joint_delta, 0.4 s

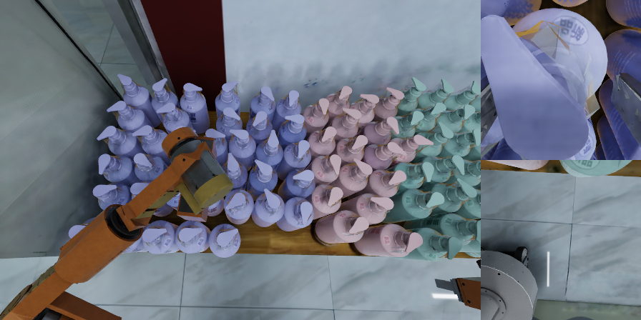R joints 74 24 -43 -115 92 67 63, 358 -448 230, 2 4 -100, -1 -100 -4, 84. L joints -24 92 -47 -56 -40 111 42, 576 94 199, 1 1 -100, -99 14 0, 52. Camera 445 24 750, 36 -3 -93, -4 -100 2

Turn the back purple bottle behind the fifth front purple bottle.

L455562462537526542252499
